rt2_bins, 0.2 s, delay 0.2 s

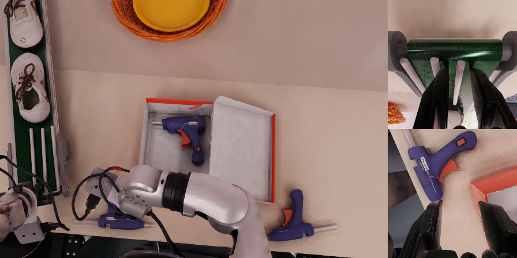R 207 117 101, 11 20 -97, 96 -26 6, 36. L 204 329 81, 43 15 -89, -33 94 0, 18. Camera 78 -32 1002, 32 5 -95, 14 -99 0

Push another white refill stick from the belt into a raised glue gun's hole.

0 143 124 137 131 124 109 146 128 128 129 128 128 128 212
